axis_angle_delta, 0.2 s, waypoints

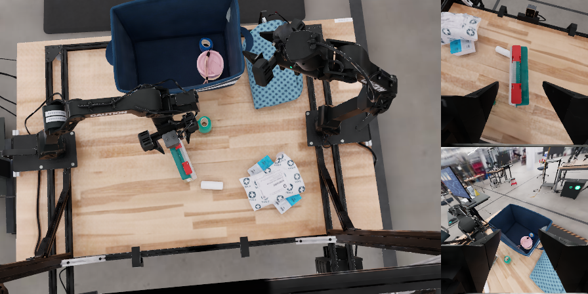R 121 -196 491, 55 70 -46, 71 -68 -18, 65. L -47 46 164, -47 -16 -86, -31 95 -1, 76. Camera -298 -73 1479, 18 -2 -98, -9 -100 0

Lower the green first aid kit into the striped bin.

right position: 0.0 0.0 0.0; rotation: 0.99 -0.17 -0.02 0.1; gripper: 6.6
left position: -0.9 -0.3 -1.2; rotation: 0.56 0.80 -0.23 0.3; gripper: 7.6
